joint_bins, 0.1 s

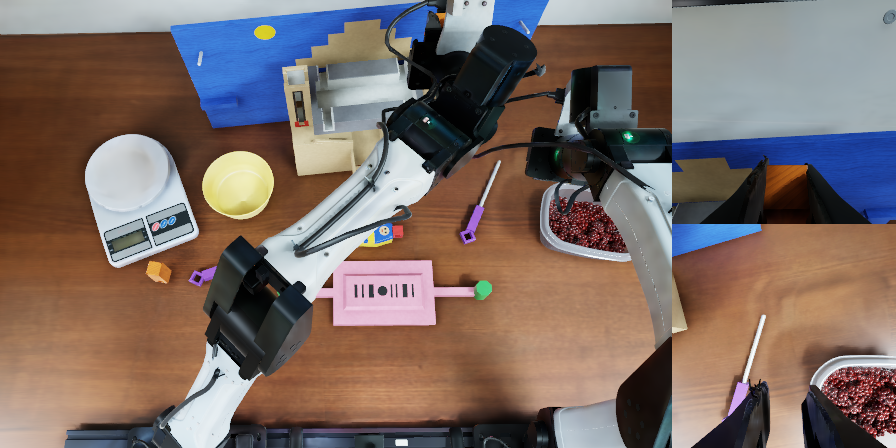R joints -1 93 76 -47 4 9, 396 -264 167, 44 -8 -89, -18 -98 0, 16. L joints -46 127 122 -17 -47 -13, 519 -91 310, 96 8 -26, 7 -100 -4, 22. Camera 29 38 895, 35 1 -94, -1 -100 -1

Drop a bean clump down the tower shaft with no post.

116 132 125 124 126 122 40 129 132 134 117 131 121 0
